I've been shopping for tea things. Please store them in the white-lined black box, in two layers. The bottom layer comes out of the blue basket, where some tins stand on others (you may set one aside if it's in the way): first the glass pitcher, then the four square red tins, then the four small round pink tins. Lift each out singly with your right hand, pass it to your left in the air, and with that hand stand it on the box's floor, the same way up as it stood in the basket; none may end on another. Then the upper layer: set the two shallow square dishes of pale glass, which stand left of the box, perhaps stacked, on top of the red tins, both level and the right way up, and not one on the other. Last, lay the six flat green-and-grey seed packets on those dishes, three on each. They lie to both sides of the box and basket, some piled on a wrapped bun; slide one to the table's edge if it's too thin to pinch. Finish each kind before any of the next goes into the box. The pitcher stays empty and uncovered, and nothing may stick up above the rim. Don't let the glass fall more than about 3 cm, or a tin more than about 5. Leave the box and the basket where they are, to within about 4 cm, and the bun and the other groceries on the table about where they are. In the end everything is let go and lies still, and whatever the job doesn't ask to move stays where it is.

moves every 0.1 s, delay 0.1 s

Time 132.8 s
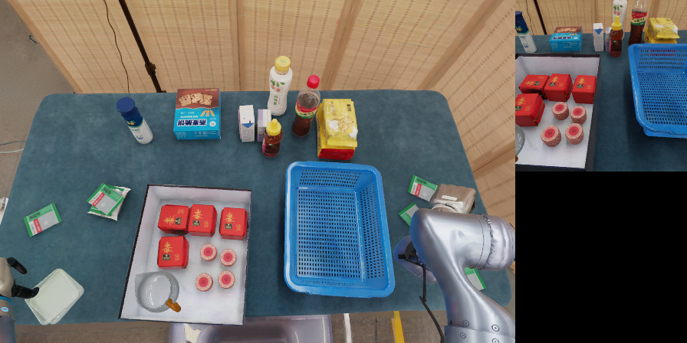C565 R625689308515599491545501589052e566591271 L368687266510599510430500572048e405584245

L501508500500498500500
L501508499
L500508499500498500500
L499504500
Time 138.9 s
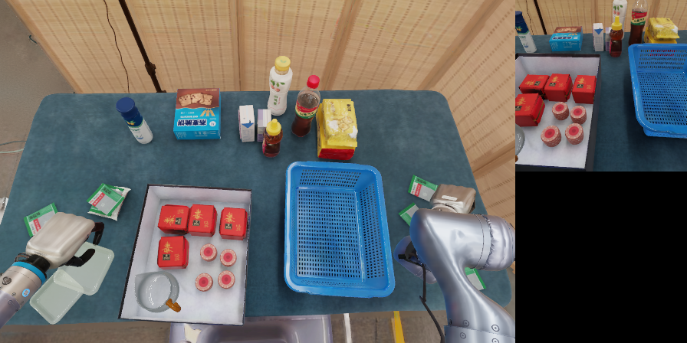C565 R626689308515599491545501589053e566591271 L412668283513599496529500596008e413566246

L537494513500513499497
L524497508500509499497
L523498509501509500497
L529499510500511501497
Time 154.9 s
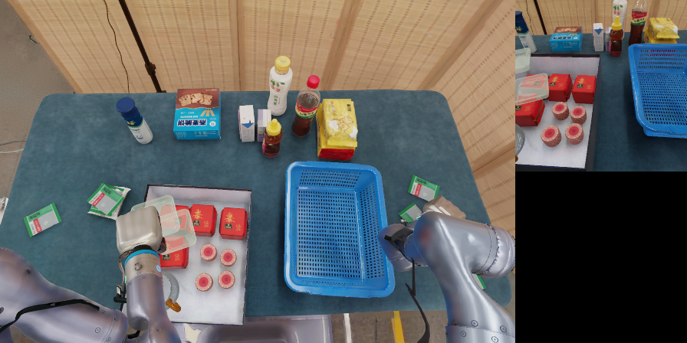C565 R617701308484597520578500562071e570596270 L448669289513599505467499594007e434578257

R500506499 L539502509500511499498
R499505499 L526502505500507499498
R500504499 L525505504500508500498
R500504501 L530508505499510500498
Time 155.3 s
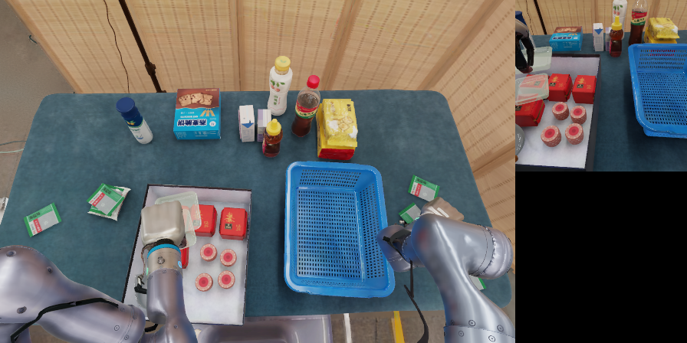C565 R617703308484597519578501562071e570598269 L460670292513599503479499598007e440579258

R500504500 L536510505499511499498e511510502
R500503499 L533515504500510499498e512516502
L531520502500509499498
L519515500499506500498
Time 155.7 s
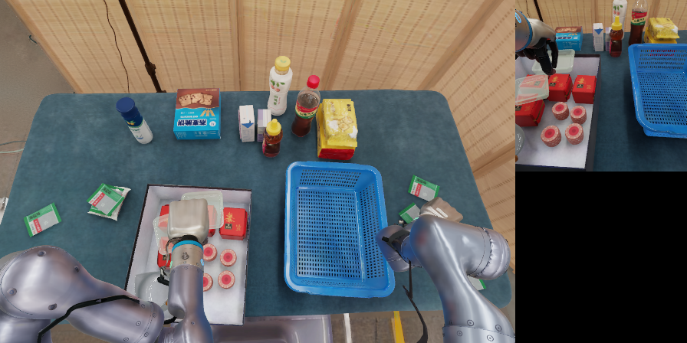C565 R617703308484597520578500562071e570599269 L473675295514599502494499600007e444583258

L512516498499504500498
L509519497
L507516495
L504514497
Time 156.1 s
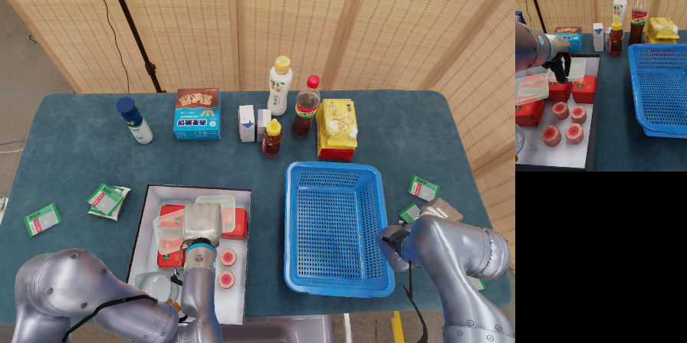C565 R617703308484597520578500562071e570599269 L477681294514599500497500600007e448588258

L502513499
L501513498
L500511499
L501510499
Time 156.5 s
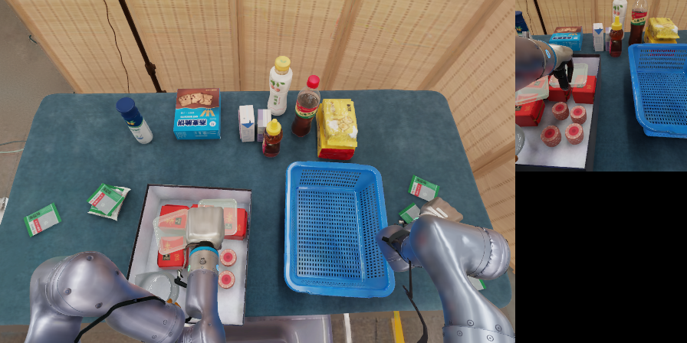C565 R617703308484597520578500562071e570599269 L477685294514599501497500600007e449592258

L501509499
L500507499
L500507499
L500508499
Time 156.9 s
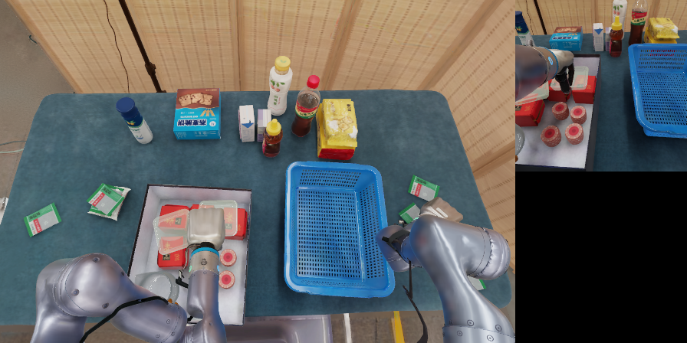C565 R617703308484597520578500562071e570599269 L477688294514599501497500600007e449594258

L501507498
L500504499
L500502499
hold
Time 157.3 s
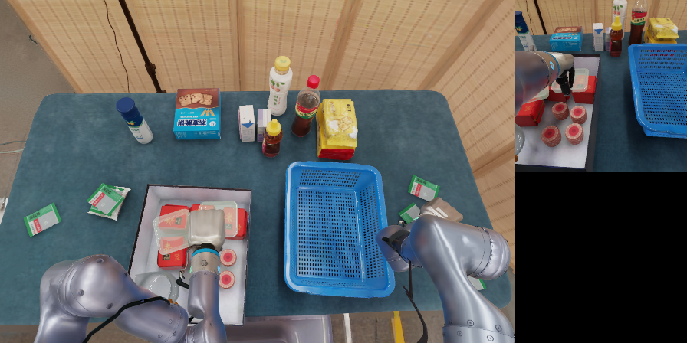C565 R617703308484597520578500562071e570599269 L477689294514599501497500600007e450595258

hold
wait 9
R500502499500501501492 L500500499500501500522
R500503499500501501492 L500500499500501500522
R500503499500500501484 L500489500500502501513
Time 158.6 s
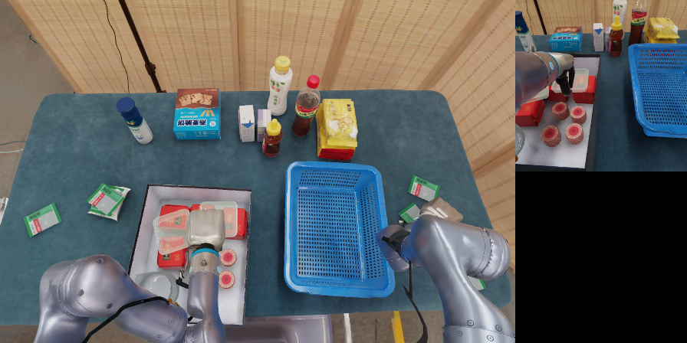C565 R617704308484597520579500562070e570599269 L477690293514599500498500600017e449594258

R499503498500500500484 L499478503501503502505
R499502498500500500484 L489472508502505503500
R499502499500500500484 L479473510502507504500
R500501499499500501484 L477476511502506504500
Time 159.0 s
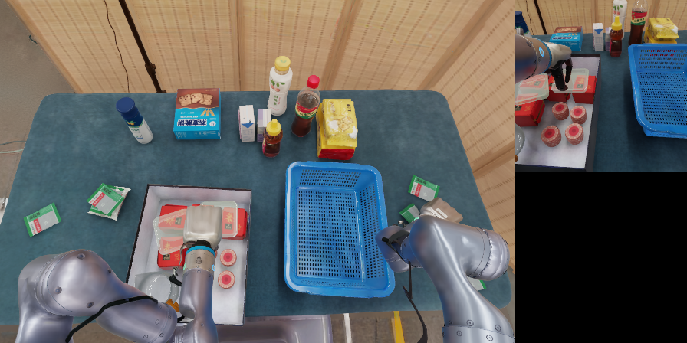C565 R617704308484597520579500562038e570599269 L473681295509600500505500600019e445587258

R500501499500500500484 L474482511501505503500
R501499500501500500484 L469486512501505503500
R500500500500500500486 L465488513501505503500
R500500500499500500489 L466489513502505503500
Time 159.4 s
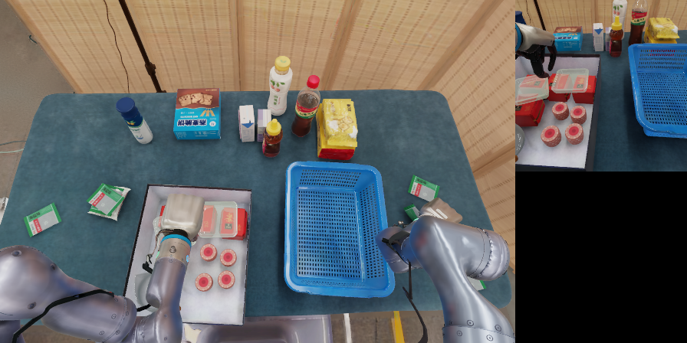C565 R617704308484597520578501562014e570599269 L461676299505600500513500599019e434578257

R500500501500500500492 L465491513502504503500
R499500501501500500494 L466493512501504503500
L465494513501504503500
L464494514501504503500
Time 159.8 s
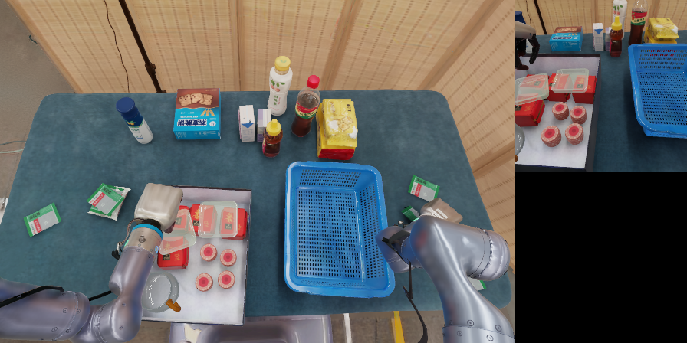C565 R617704308484596521579500562002e570599269 L448673303501600501519499598019e423572253

L465495513501504503500
L465497513501504502500
L464498513501503502500
L463499513501503503500
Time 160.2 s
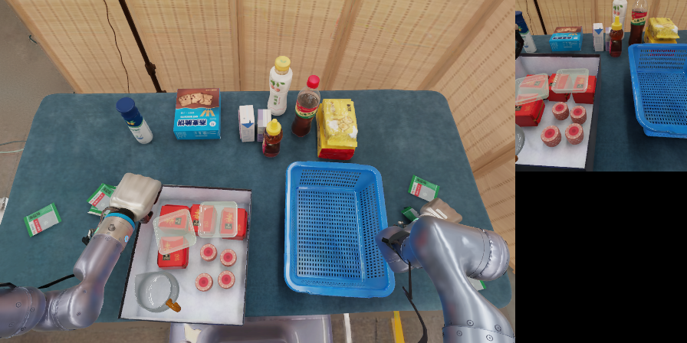C565 R617704308484597520579500562002e570599269 L434673308498600501524499597019e414570248

L464500513501504504500
L463501512501504504500
L464502512501504503500
R500495500 L464503512501505503500
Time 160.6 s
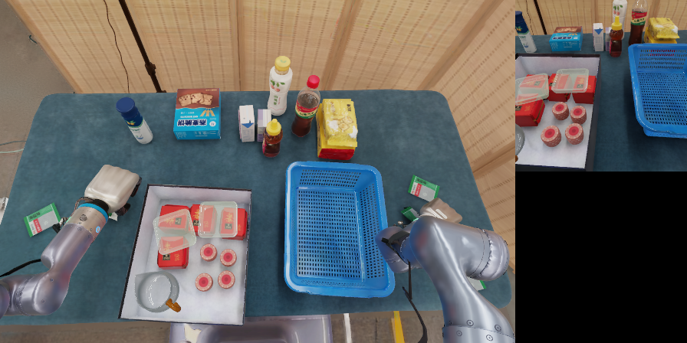C565 R617704308484597520579500562002e570599269 L420674313495600502530499596019e406571243

R500491500 L464505513501505504500
R501487502 L464506512501504505500
R501484502 L468509511501505504500
R501482502 L471511510501506504500
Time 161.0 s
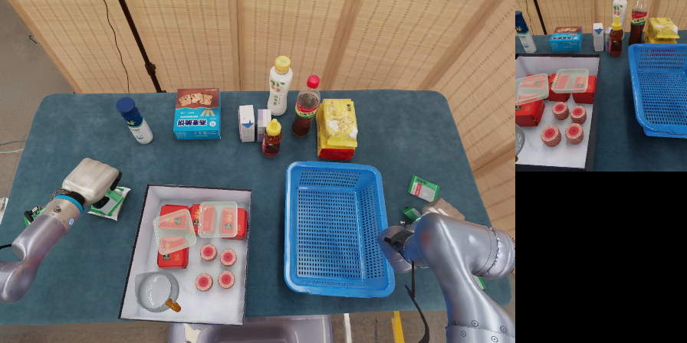C565 R617701307484597520579501562002e571595269 L407676318492600504536500593019e400576240

R501484503 L475510508501505504500
R500483503500498500500 L482511506501505504500
R499483502500496500500 L487512505501505504500
R500483502501495500500 L490511503501505503500
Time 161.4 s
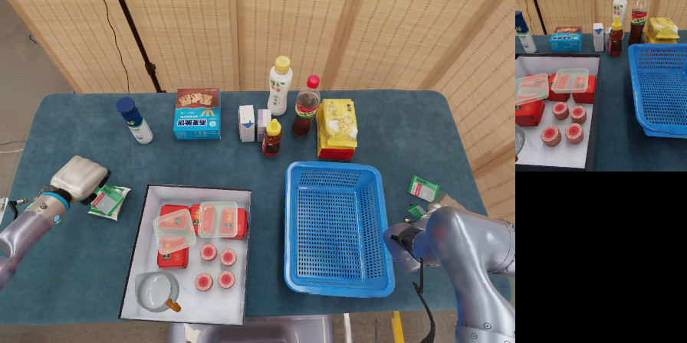C565 R617694308483597519577501564002e572589269 L398681321487599505541501591019e398583239

R501486501500496500500 L493508503501504502500
R502492502 L496507502501503502500
R501497502 L500507501
L501507500500502501500
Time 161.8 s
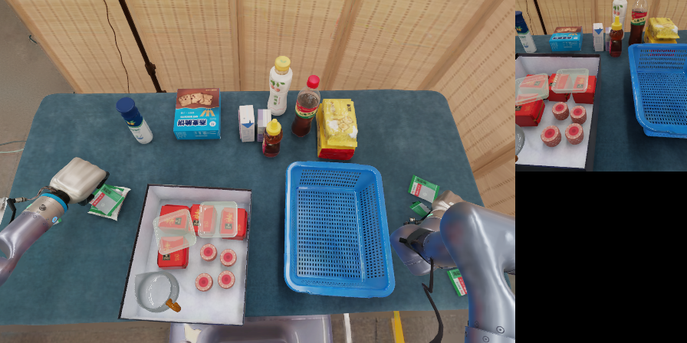C565 R617691308482597519575501567002e573585269 L396684321485599506544501590019e398587240

L500507500
L500507501501502501500
L500506501
L501503500
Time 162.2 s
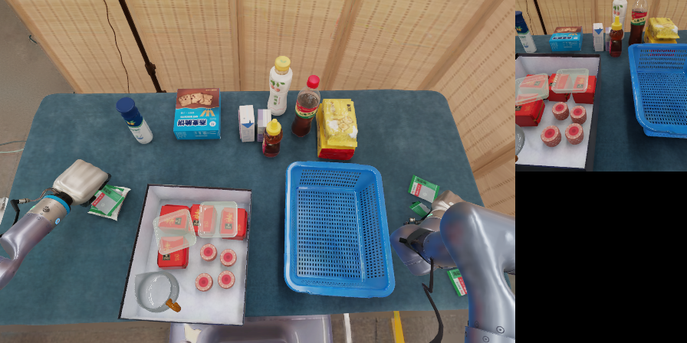C565 R617691308482597519575501567002e573585269 L395687321484598507545501589019e399590240

hold
hold
hold
hold
hold
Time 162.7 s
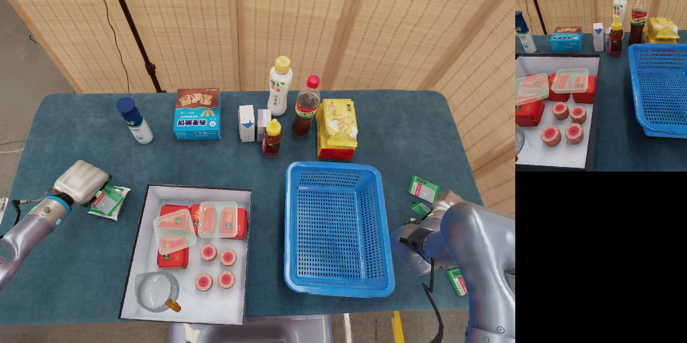C565 R617691308482597519575501567002e573585269 L395687322484598507545501589019e399591240

hold
hold
R497491500500492500500 L501507500500501500540
R494482501500484500500 L501514500500501500540
R490477501500480499500 L501517499499500500538
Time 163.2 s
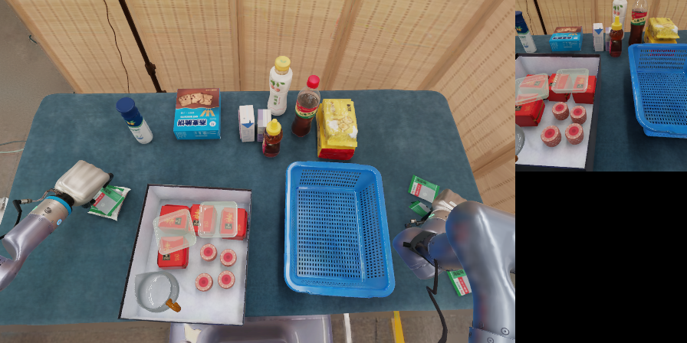C565 R615687308480596517567501575002e575581267 L396690322484598508547501588053e399594240

R484477501500480499500 L501514499499500500523
R477478501500481500500 L500511500500500500512
R474477501500482500500 L500509499500500500505
R481484502500488500500 L500506500
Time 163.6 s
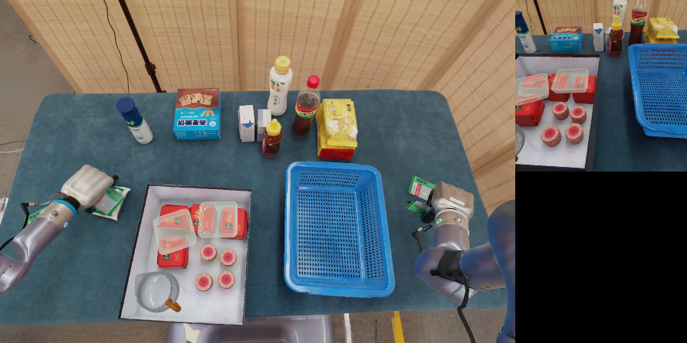C565 R606678308476597510544501590002e579573264 L396694321484598507547502588072e400598240

R479486503501489500500 L500504500
R473484501500487500500 L500504500
R472484502500487500500 L500504500
R472484502501488500500 L500502500
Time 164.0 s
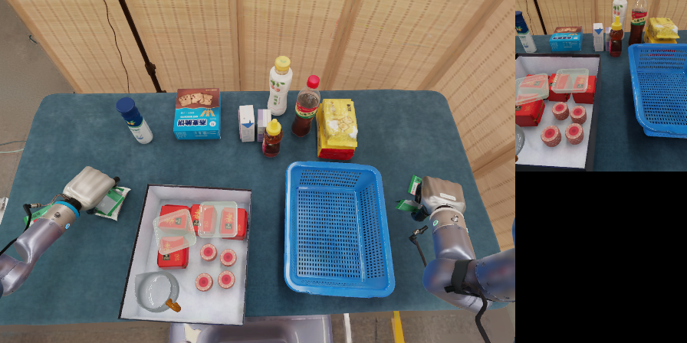C565 R598673309475597507530501595002e579567262 L396696321484598507547502588072e401600240

R470484501500488500500
R467483502500487500500
R480490501501492500500
R479492500500492500500
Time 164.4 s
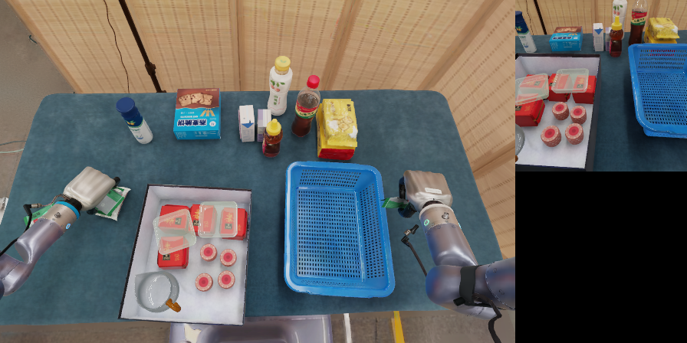C565 R585666310474597503512500599002e577560259 L396696321484598507547502588072e401600240

R472489500500490500500
R464485502500488501500
R476490501500492501500
R476491501500492500500
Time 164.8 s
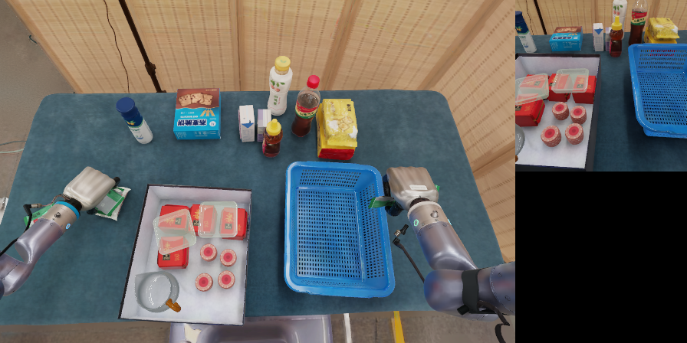C565 R576662310474597499500501600002e576556257 L396696321484598507547502588073e401600240

R471490499500490500500
R463487501500489501500
R476492500500493500500
R475492500500492500500
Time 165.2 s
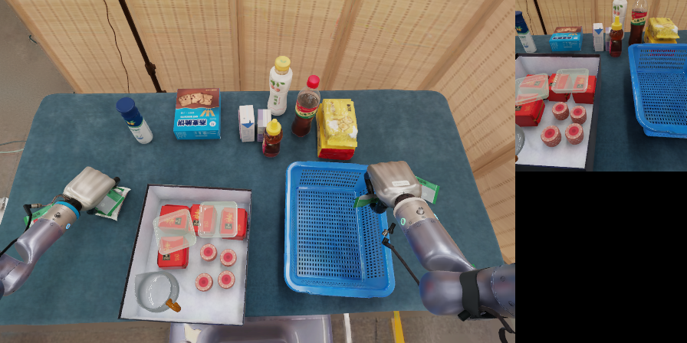C565 R563658310475597496486501599002e573552255 L396696321484598507547502588073e401600240

R470491499500491500500
R463489501500489501500
R475493500500492501500
R476493500500492500500
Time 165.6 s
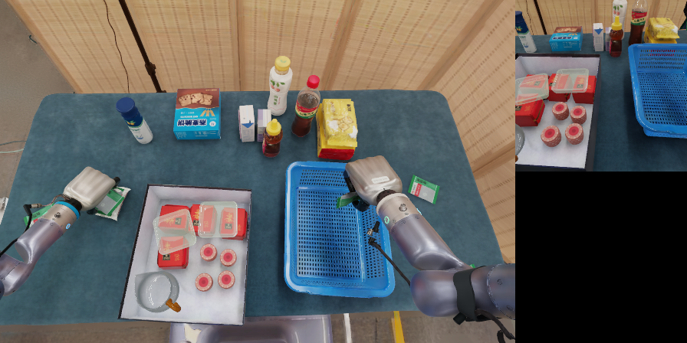C565 R552654310475597493473500596002e571549253 L396696321484598507547502588073e401600240

R470492500500491500500
R462490500500489501500
R475493500500492500500
R475493501500492500500
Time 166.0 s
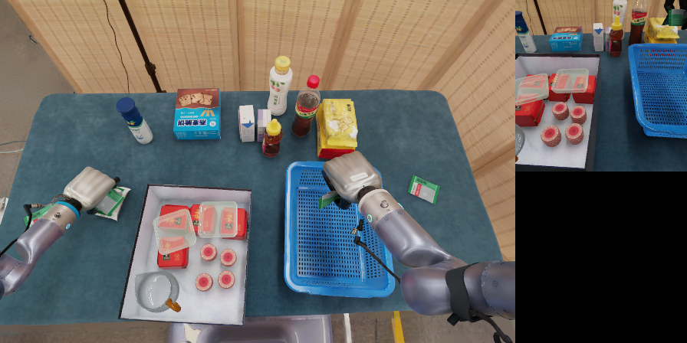C565 R540651309477597489461501592002e568547252 L396696321484598507547502588073e401600240

R469493500500490500500
R462491500500488501500
R475494500500492500500
R476495500500492500500
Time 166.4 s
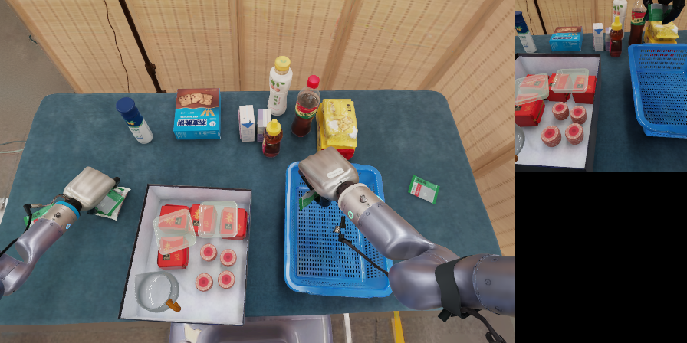C565 R530649309478597486450501587002e566545251 L396696321484598507547502588073e401600240

R469495500500490500500
R462494500500488501500
R474496499500492500500
R475498499500491500500
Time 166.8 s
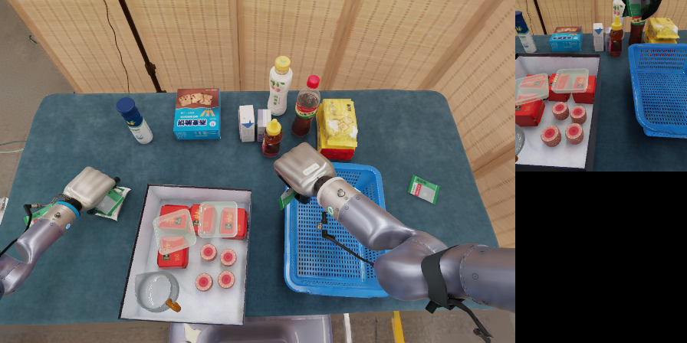C565 R518646309480597484439501579002e563545251 L396696321484598507547502588073e401600240

R468498498500489500500
R463498498500487500500
R476499498499492500500
R477501499500491500500
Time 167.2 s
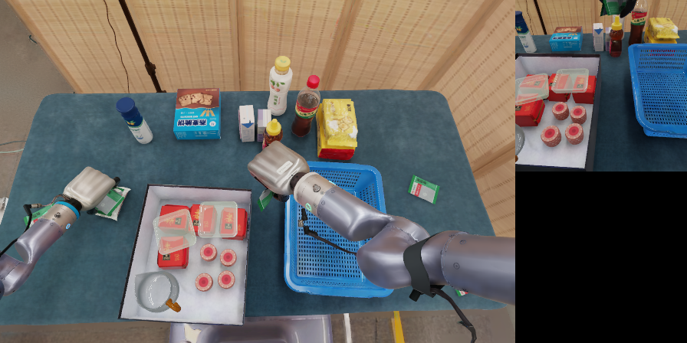C565 R506645309483597481428501570002e561546253 L396696321484598507547502588073e401600240

R469502498500487500500
R468502497500486500500
R469505498499486500500
R467507498499484500500
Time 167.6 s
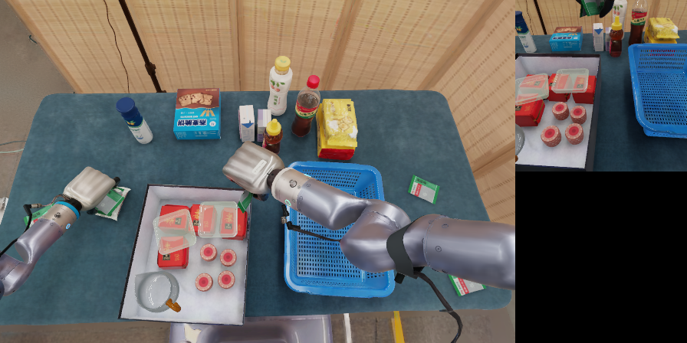C565 R495645308486597479417500556002e561550256 L396696321484598507547502588073e401600240

R476506498500488499500
R479511499500487499500
R474515496500483500500
R486511500501488500500
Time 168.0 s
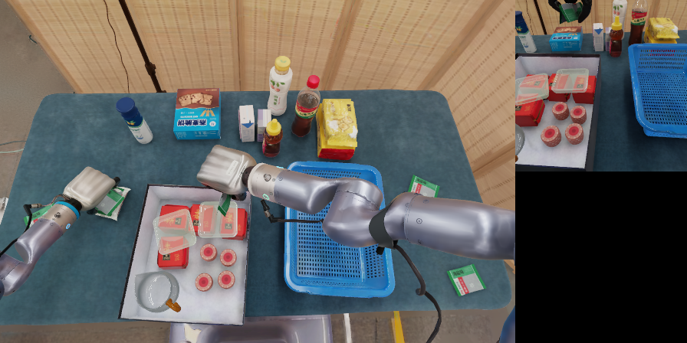C565 R481649306492596475406501534002e567565263 L396696321484598507547502588073e401600240

R493513505501493498500
R494510503499492500500
R487515493494488503500
R489525494494486503500
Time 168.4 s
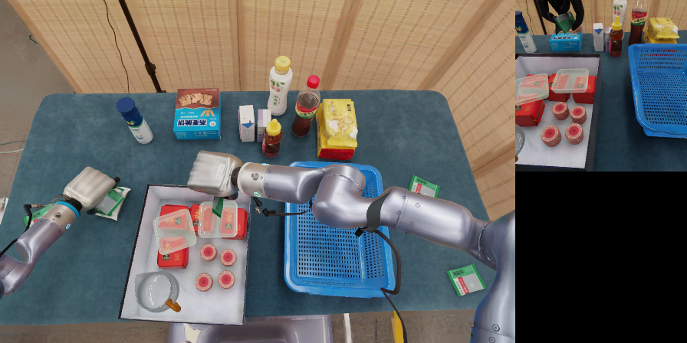C565 R478654309498598480402502519002e574591268 L396696321484598507547502588073e401600240

R491534492494486502500
R495537493495493502500
R496536494496499502500
R499525497
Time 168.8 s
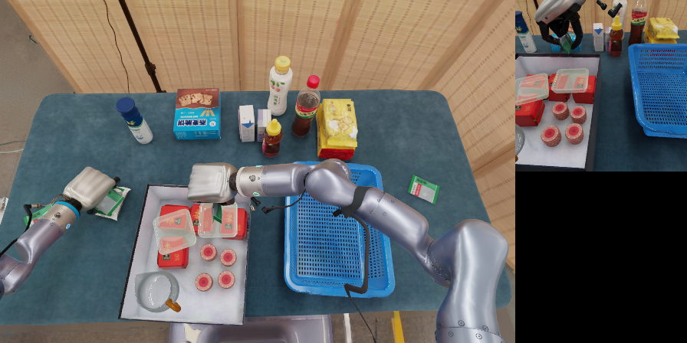C565 R476668308500597475400501506002e570609267 L396696321484598507547502588073e401600240

R500521498
R499521500
R499516499
R499513498
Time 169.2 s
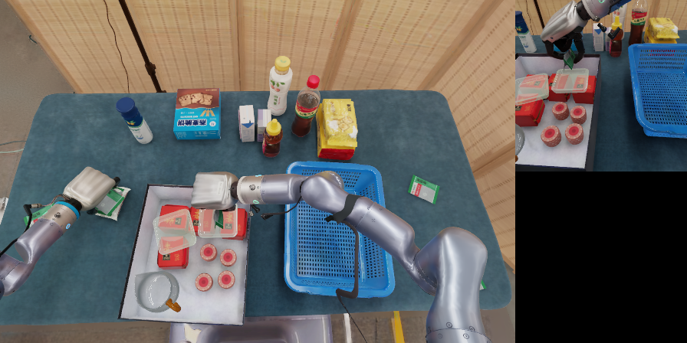C565 R476676307500597475400501506002e569615265 L396696321484598507547502588073e401600240

R499513499
R500512499
R499509499
R499508500
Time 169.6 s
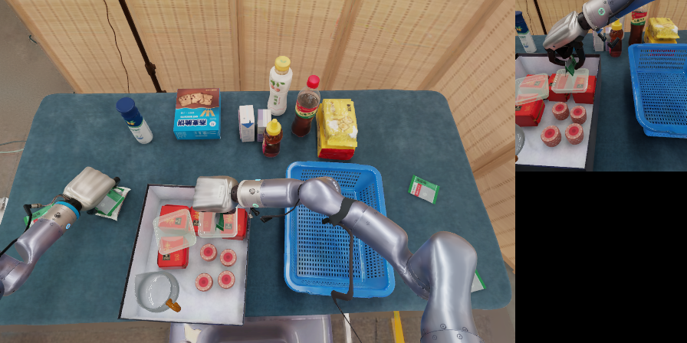C565 R476681307500597475400501507001e567618264 L396696321484598507547502588073e401600240

R500508499
R500505499
R500505499
R499506500
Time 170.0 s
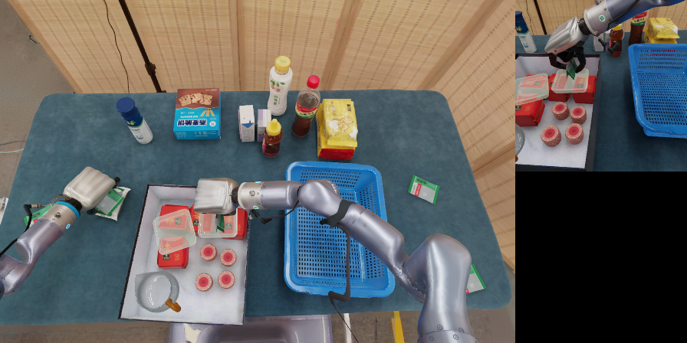C565 R476683307500597475400501507001e566620263 L396696321484598507547502588073e401600240

R499506499
R499503499
hold
hold
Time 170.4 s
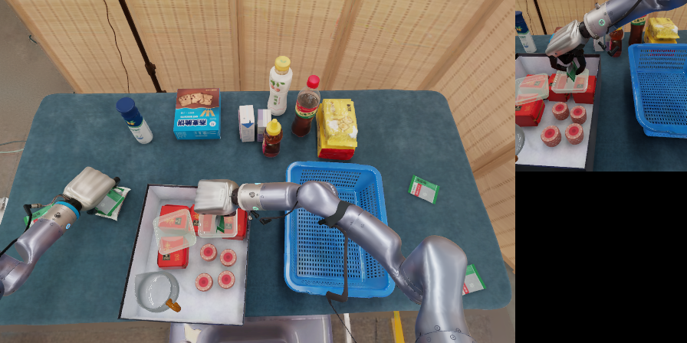C565 R476685307500597475400501507001e566621263 L396696321484598507547502588073e401600240

hold
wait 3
R500499500500500500540 L500501500500500500492
R500499500500500500540 L500502500500500500492
R500499499500500500540 L500501500500500500484
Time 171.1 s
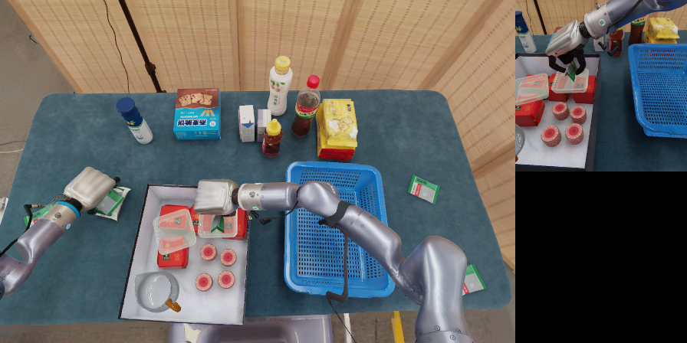C565 R476685307499597474400501507024e566621263 L396696321484598507547502588072e401600240

R500499500500500500540 L500501500500500500484
R500500501500500500528 L500500500500500500484
R500500501500500500513 L500500500500500500484
R501488500500500500506 L499500500500500500484
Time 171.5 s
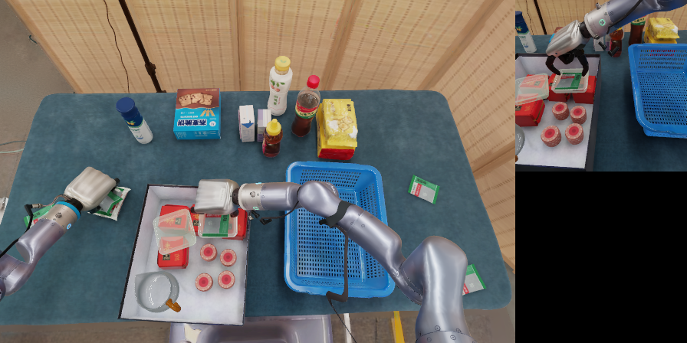C565 R476685307499597474400501507068e567620263 L396697321484598507547501588039e401601240

R503476500500501500500 L499500500500500500484
R516475504502505499500 L500500500500500500484
R527480506502509498500 L501500500500500500487
R534483508502510498500 L500500500500500500490
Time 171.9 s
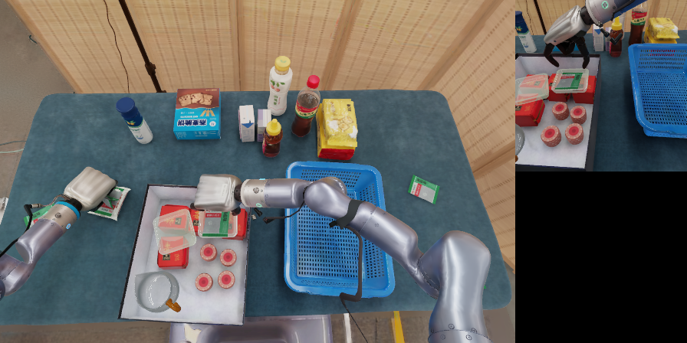C565 R481675307497596473401501514069e573614264 L396697321484598507547502588011e401601240

R521489507502506499500 L500500500500500500494
R523494506502507498500
R529494504501510498500
R538493509503512498500
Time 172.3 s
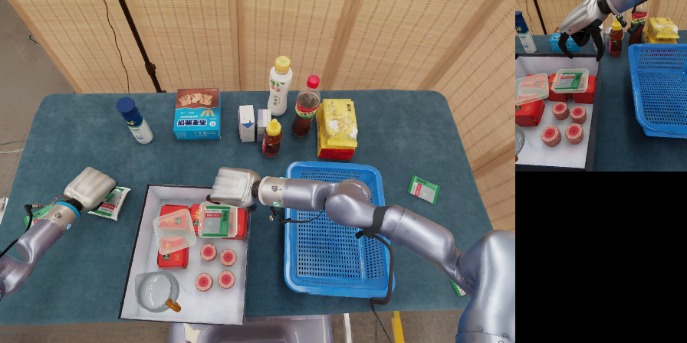C565 R489671309496596474403502524069e582606263 L396697321484598507547501588001e401601240

R526495507502507499500
R526497506502507498500
R531496505501511499500
R538496509503511497500
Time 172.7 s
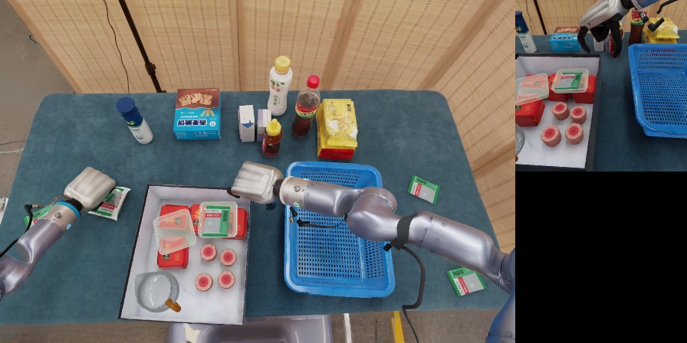C565 R503669311492597475409503541069e588593261 L396697321484598507547502588001e401601240

R525496507503507498500
R524496506502508499500
R530497505501511499500
R537498507501513499500
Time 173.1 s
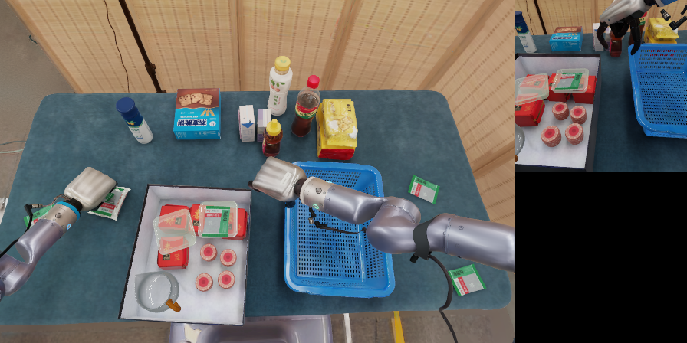C565 R513668313492597479413504550069e587578261 L396697321484598507547502588001e401601240

R523498505500509499500
R524499504500509499500 L500496500
R530499505501510499500 L500491500
R537500506501513499500 L499487501
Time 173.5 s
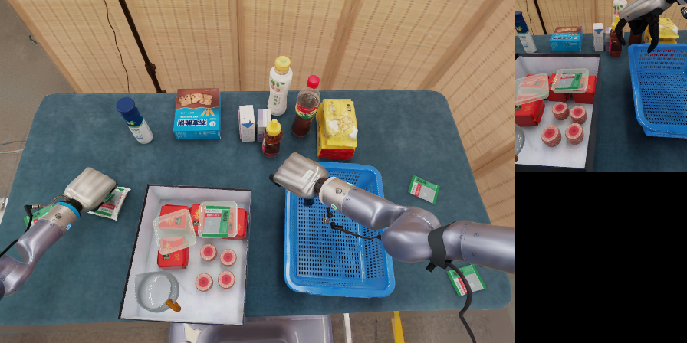C565 R527668315491598481423505564069e587571259 L396695321484598507547502588001e401599240

R525500504500509499500 L499491502
R524501504500509499500 L499489501
R530501505501511499500 L500485500
R537501506501513499500 L499480502
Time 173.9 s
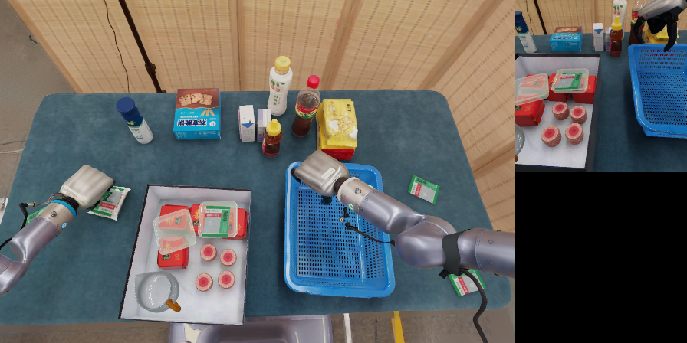C565 R536668317490598483432505573069e588568257 L396692321484598507547502588001e400595241

R525501504500508499500 L500487502
R525502503500508499500 L500483501
R531502505501511499500 L500476500
R539503506501513499500 L498469502
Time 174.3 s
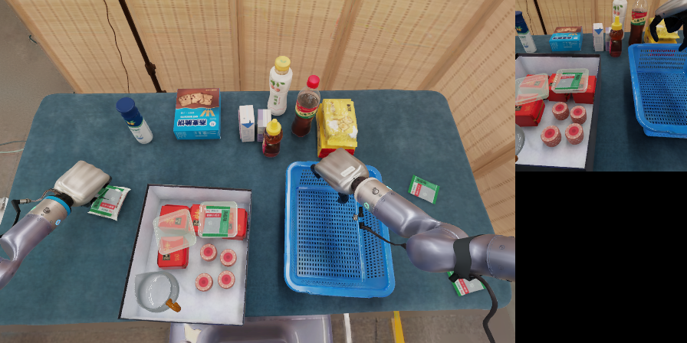C565 R548668319488598485442505582069e590567255 L396685321484598507547502588001e399589240

R524502503500508499500 L498480501
R525502504500509499500 L499484500
R531502506501511499500 L499482499
R538503507501513498500 L499477501
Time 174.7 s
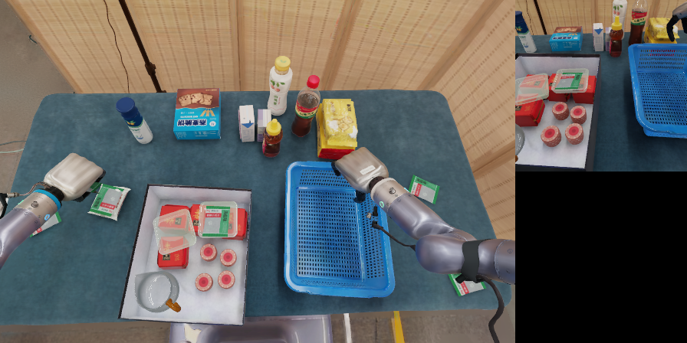C565 R561670321487598488457505590069e591567254 L396675321484598507547501588001e399580240

R526503504501509499500 L499484501
R525503504501508499500 L499494500
R531505504501510499500
R538506505501513499500
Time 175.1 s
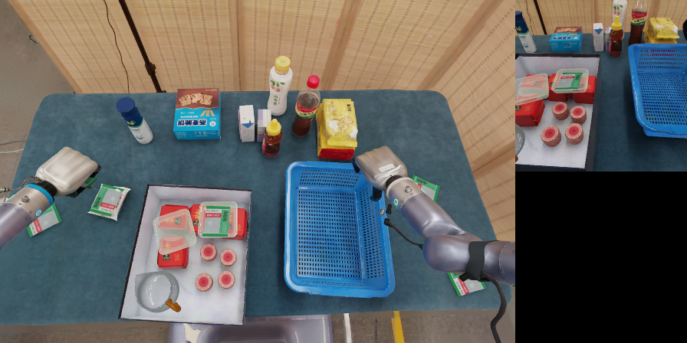C565 R573671323488599491470505595069e592568254 L396671321484598507547501588001e400576239

R525505503500509499500
R524505504500509499500
R530506505500511499500
R536507506501512499500
